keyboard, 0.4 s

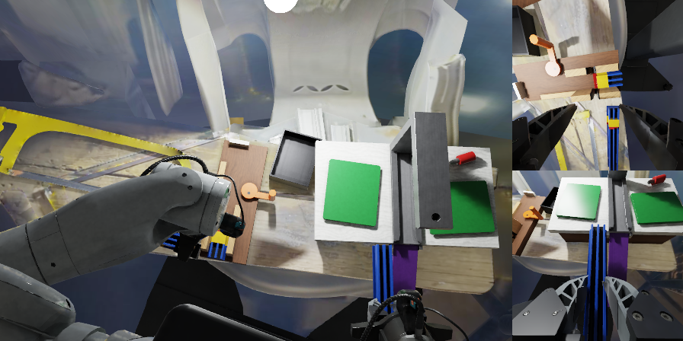R 218 888 29, 0 87 49, 100 2 -3, 26. L -99 908 175, -3 100 5, -31 4 -95, 69. Camera 992, 0 96 29, 100 0 0

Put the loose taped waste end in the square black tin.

R> d24 f6 s3 x26 L> d17 f3 s17 k2 q4 l1
